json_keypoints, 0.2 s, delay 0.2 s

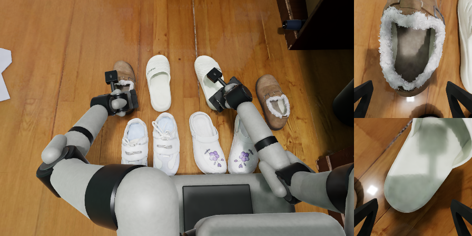R 519 -75 72, 37 15 -92, 65 -74 14, 89. L 498 318 90, 50 1 -86, 14 -99 7, 89. Camera 50 128 988, 38 -2 -92, -3 -100 1
{"right": {"points": [475.3, -92.6, 182.6, 483.8, -34.4, 64.6, 555.0, -115.8, 80.2]}, "left": {"points": [437.7, 316.9, 194.1, 505.6, 263.7, 94.4, 490.8, 371.4, 86.5]}}

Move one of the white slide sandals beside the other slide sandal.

{"right": {"points": [454.6, -76.7, 174.1, 501.0, -12.6, 68.4, 527.4, -119.3, 72.5]}, "left": {"points": [437.5, 316.9, 194.0, 505.4, 263.3, 94.2, 490.6, 372.0, 86.4]}}
